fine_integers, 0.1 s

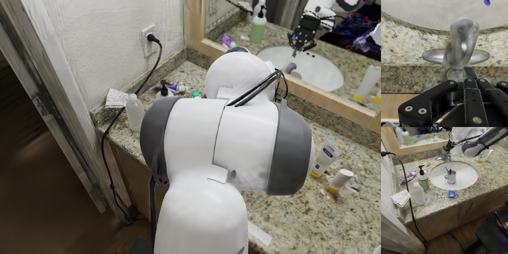R 739 168 119, 56 -7 -83, 15 99 1, 0. Camera 3 -1 813, 55 33 -76, 51 -86 -1
73874,16839,11939,1932,25377,-411,44

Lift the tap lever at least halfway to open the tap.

76222,16352,12663,1992,25357,-609,0
